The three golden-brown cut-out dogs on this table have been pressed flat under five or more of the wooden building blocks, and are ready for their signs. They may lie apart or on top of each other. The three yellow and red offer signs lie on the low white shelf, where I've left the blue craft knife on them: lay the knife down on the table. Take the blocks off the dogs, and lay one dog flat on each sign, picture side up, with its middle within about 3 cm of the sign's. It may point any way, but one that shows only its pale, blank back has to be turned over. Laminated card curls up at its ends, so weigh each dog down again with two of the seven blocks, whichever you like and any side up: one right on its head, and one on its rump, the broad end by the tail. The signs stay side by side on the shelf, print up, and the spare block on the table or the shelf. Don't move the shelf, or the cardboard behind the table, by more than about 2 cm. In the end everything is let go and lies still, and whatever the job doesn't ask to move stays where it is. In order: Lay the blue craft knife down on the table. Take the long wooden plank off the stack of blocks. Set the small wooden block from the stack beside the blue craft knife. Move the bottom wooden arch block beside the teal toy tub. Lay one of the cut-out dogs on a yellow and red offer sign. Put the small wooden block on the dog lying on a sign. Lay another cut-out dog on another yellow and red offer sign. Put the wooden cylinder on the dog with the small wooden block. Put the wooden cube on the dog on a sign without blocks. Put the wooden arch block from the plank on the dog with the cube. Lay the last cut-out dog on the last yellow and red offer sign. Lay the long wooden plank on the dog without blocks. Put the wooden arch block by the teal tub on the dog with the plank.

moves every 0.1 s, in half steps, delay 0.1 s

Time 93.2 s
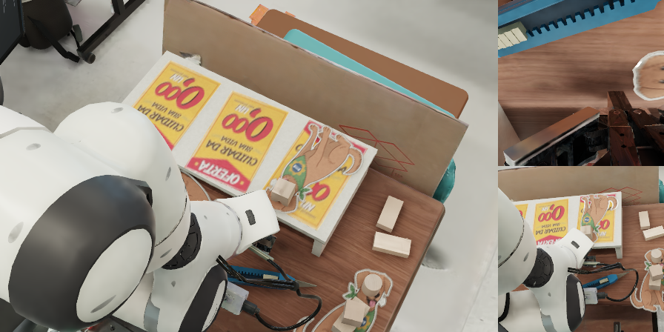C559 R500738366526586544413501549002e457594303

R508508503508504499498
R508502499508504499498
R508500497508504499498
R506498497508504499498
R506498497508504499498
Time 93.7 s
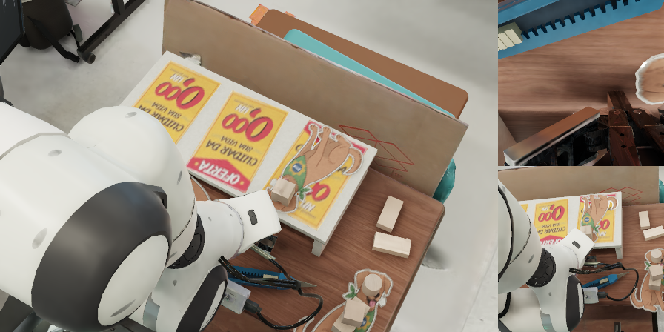C559 R500740367526585545413501549002e460596303

R503498495506504499498
R501500496
R497498496
R496496499
R496496499
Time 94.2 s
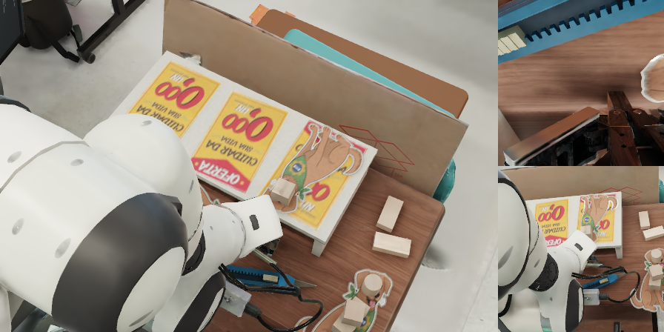C559 R501740367527584547414500551002e462596303

R498496498
R498496498
R500496498
R500496498
R500496498e490498503
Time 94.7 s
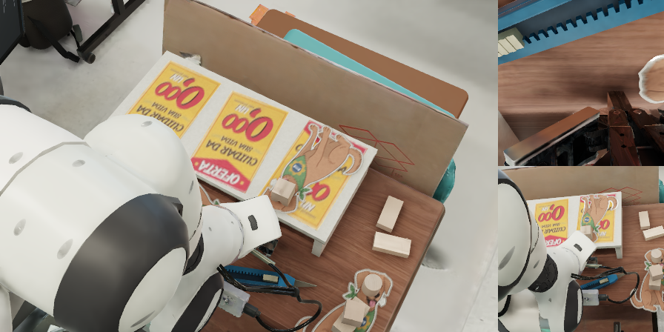C559 R501740366527584547414500551002e462597303

Re490498503
hold
R498496502
R496496503
R497496505
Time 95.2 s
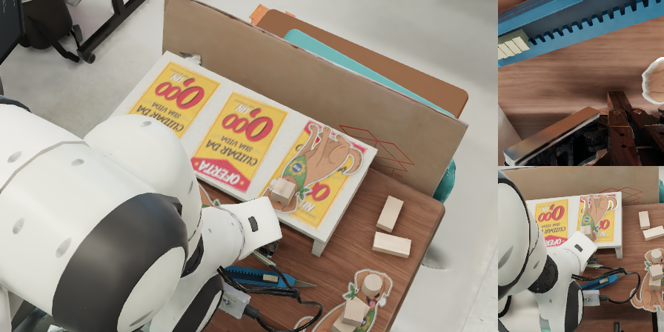C559 R501740366528584546414500551002e462596303

R497496505
R498496502
hold
hold
hold
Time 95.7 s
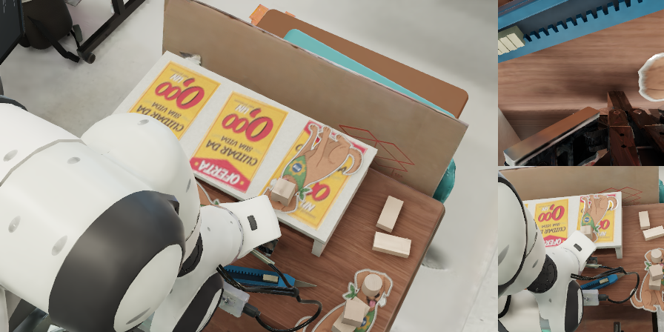C559 R501739367528584547414500551002e461596303

hold
R500504498
R500504498
R492504503
R485506508
R473506508494500503498
R464506505490500503498
R456508492485500506498
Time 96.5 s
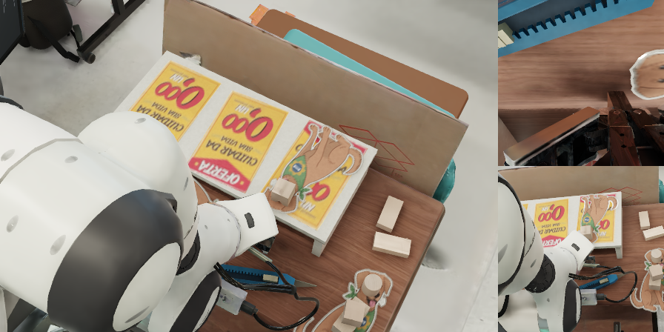C559 R498739368527584548413499550002e460595303

R453508478479502511498
R449506467476502513498
R444506457472502514498
R437506454470502516498
R431506455468502516498
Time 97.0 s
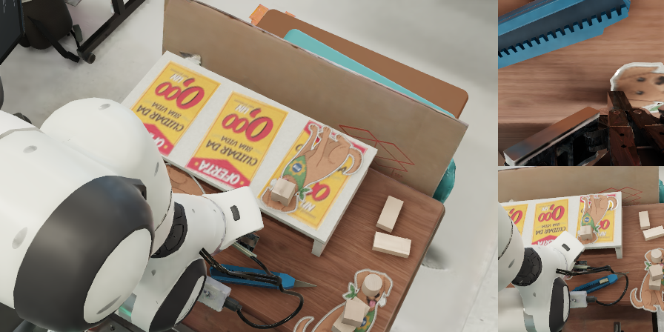C559 R490740365521590539413499550002e454591302

R430506459468502516498
R428506461470502516498
R431506465472502514498
R435506468474502514498
R444506473476504513498
